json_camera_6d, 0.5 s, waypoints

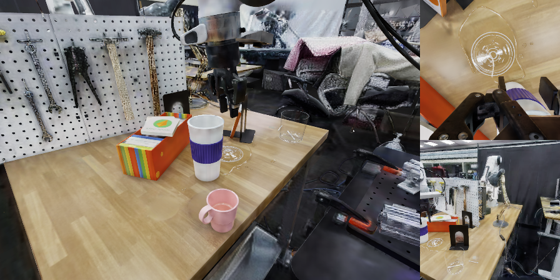R 50 -77 533, 15 86 49, 48 37 -79, 46. Camera 346, -2 -89 -46
{"arm": {"position": [0.050, -0.077, 0.533], "rotation": [0.866, -0.351, 0.356, 0.478, 0.374, -0.795], "gripper": 0.046}}

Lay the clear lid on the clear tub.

{"arm": {"position": [0.057, -0.020, 0.602], "rotation": [0.618, -0.368, 0.695, 0.786, 0.272, -0.555], "gripper": 0.046}}
